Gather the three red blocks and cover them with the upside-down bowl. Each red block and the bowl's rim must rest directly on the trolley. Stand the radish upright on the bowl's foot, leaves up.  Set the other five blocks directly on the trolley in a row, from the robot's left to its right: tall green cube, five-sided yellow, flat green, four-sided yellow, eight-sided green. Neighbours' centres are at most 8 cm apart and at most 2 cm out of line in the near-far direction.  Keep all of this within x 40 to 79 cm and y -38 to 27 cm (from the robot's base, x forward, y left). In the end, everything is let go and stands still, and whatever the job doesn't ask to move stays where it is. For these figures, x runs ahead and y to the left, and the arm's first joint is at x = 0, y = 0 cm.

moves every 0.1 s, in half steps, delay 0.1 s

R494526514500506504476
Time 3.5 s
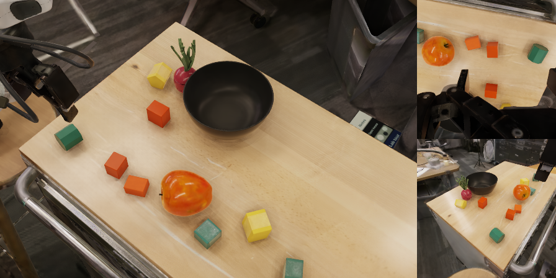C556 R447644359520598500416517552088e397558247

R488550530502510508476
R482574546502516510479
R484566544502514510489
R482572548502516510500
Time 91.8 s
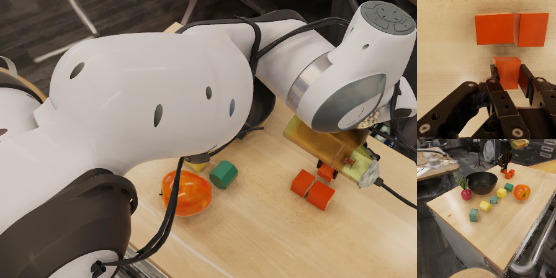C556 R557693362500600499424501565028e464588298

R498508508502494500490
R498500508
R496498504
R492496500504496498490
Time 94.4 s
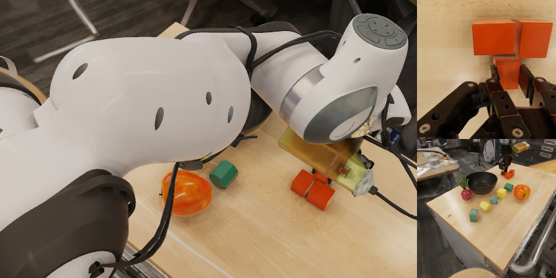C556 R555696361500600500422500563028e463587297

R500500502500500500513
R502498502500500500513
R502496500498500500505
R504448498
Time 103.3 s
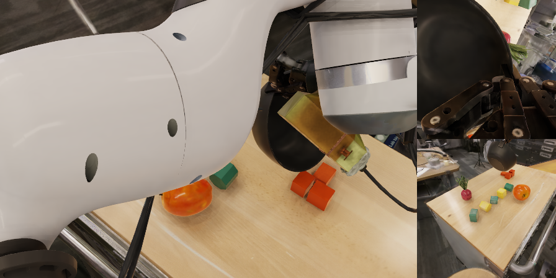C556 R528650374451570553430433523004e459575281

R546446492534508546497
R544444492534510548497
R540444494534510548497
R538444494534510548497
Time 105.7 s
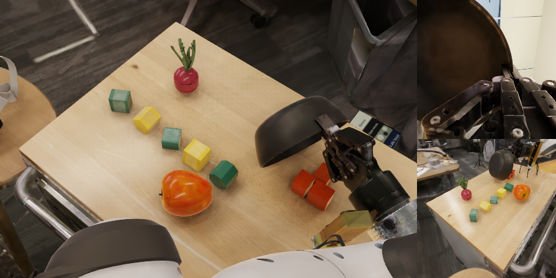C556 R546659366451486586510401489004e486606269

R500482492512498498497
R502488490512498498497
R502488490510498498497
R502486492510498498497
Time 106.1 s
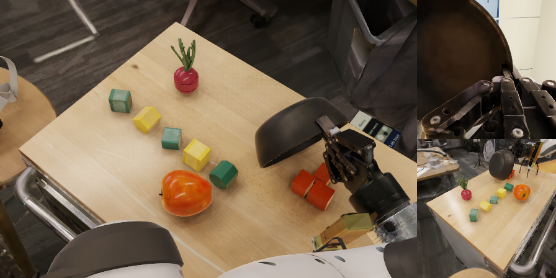C556 R546659366451485586510401488004e487606269

R502486492510498498497
R500486494508498496497
R500486494508498496497
R500486494508498496497
R500486496508498498497
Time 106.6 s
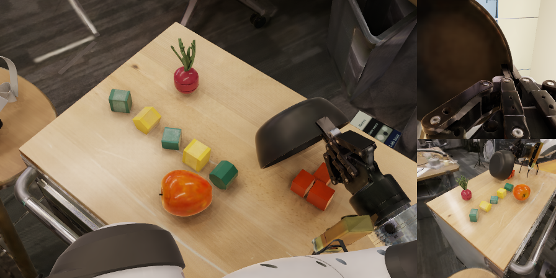C556 R546659365451484586510401487004e487607269

R500486496506498498497
R498486500
R498486502
R498488502
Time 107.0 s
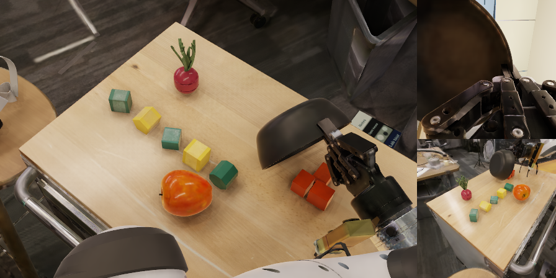C556 R547658364450482585509402485004e487608268

R498492504
R498496504
hold
hold
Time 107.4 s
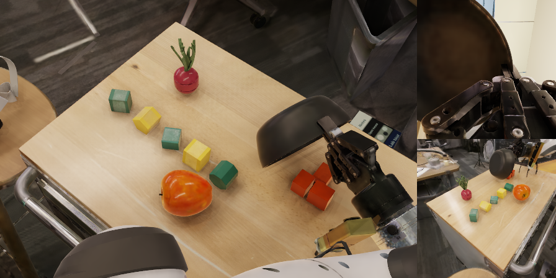C556 R547657365450482585509402484004e487608268

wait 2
R500506500
R500512500
R500514500
R502518498
R502522496
R504524494
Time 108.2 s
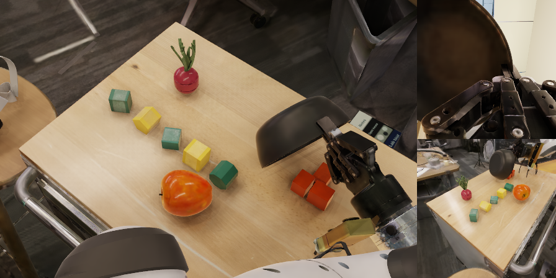C556 R546658365450482585509402484004e487609268

R506524492
R506520492
R506518492
R506518494
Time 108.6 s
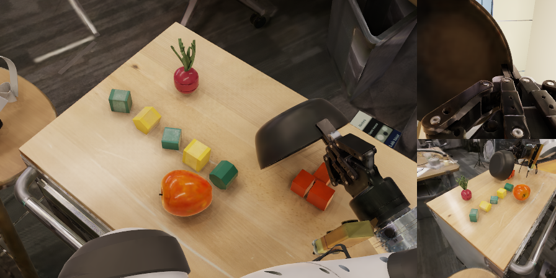C556 R546659364450481585510402484004e488609268

R506518494
R506518494
R506518494
R504516494
R504516496
R502516496
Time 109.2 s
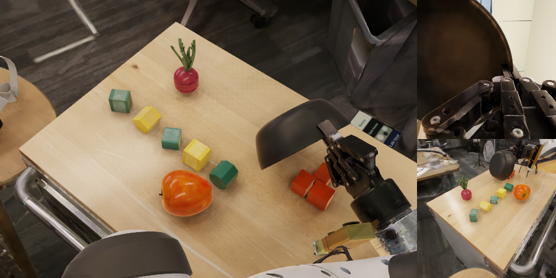C556 R547659364450480584510402483004e488610268

R500514498
R500514498
R500514498
R500514498
R498514498
R498514498
R498514498
R498514498
R498514500
R498514500
R504512490496500498514
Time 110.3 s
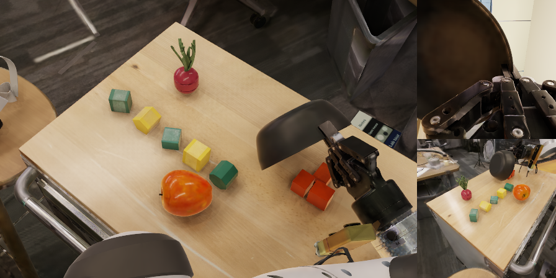C556 R547660364450480584510402483004e488611268

R510510480
R514514472492500496500
R514506474492498494490
R510502478488496494491
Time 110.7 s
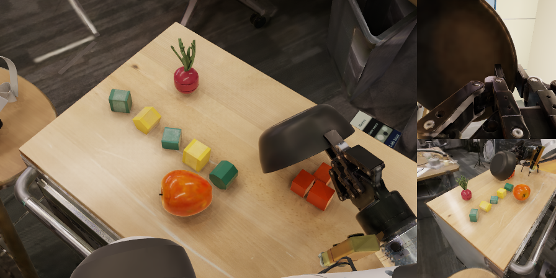C556 R550663360451483586508401485016e489612267

R506500482486496492495
R506504484482496492505
R506512480478496490505
R510518478474498490510
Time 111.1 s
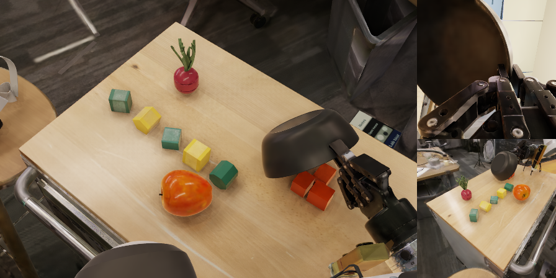C556 R551664357450487586505401488011e489612266

R512508484476498490507
R510508488472498488515
R508506490470500486509
R508506494468500486519
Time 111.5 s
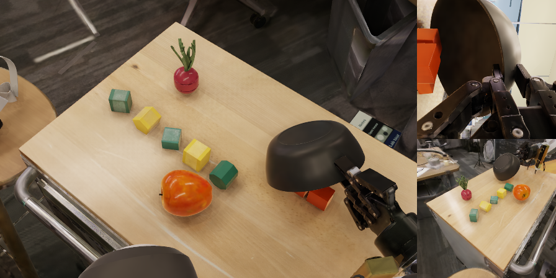C556 R554670351449501586498400500026e489612266

R504504498468500486511
R502504502468500486523
R502506504468502486514
R498510504470502486526
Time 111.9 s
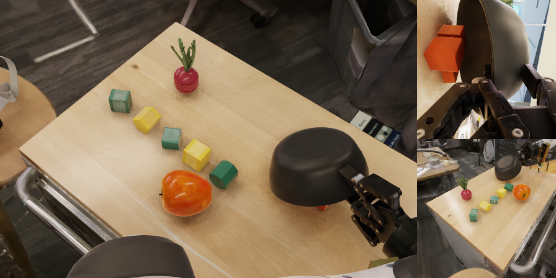C556 R556675348449517585489402514045e488609267

R496514506472502488518
R490518506474502490521
R488520506474502490512
R486520506478504492518
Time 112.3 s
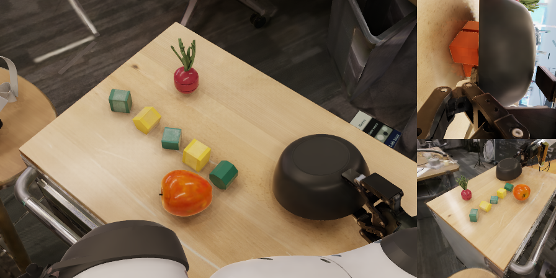C556 R558680348451531582482405525067e487607270

R486518504480504492510
R486512502484504494507
R486508500488502496500
R486496502492502498500
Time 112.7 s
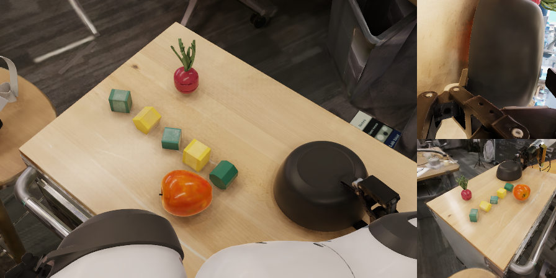C556 R558688347453541578478409535086e486606272

R486488504
R492486492
R500484480
R506484470
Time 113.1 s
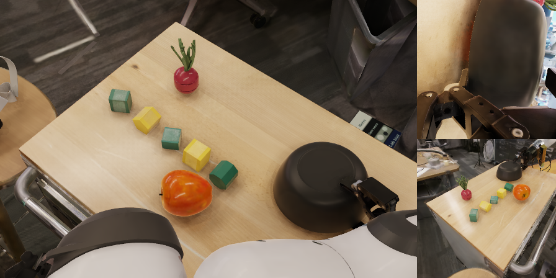C556 R559688346453543577477410536085e486606272

R512482464
R516454458
R518426456
R512380466
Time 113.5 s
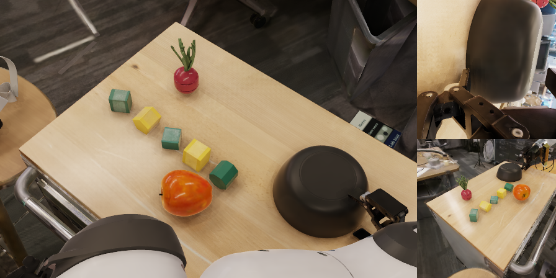C556 R562688340455545577476411538085e486605270

R506344478
R496366492
R488402502
R482442508498500506500
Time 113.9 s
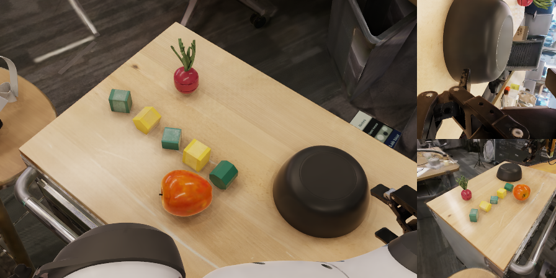C556 R566675335456545578475411537085e485603267

R480468510500500508500
R482480510500500508500
R486486506
R490488502
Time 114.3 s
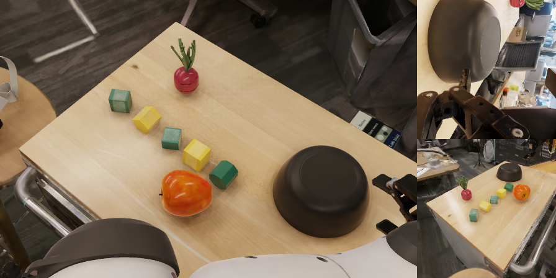C556 R564669336454544577477410538085e484601267

R494490498
R496492496
R500496496
hold
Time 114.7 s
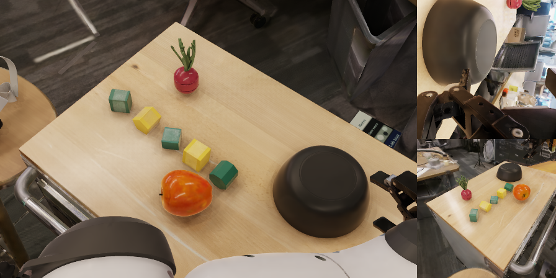C556 R563667336454544577478410538085e484599267

hold
R502504502
R502504502
hold
R502502500
R504502500
R504502500
R504502500
R504502500
R484502522494500492495
R464502544486498488495
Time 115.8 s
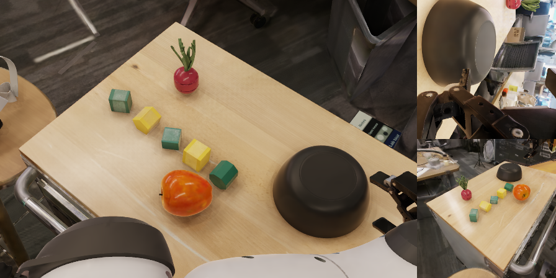C556 R563667336454544577478410538085e483598267

R444500566478498484500
R444496562480498484500
R438494562478498484500
R436496556478500484500
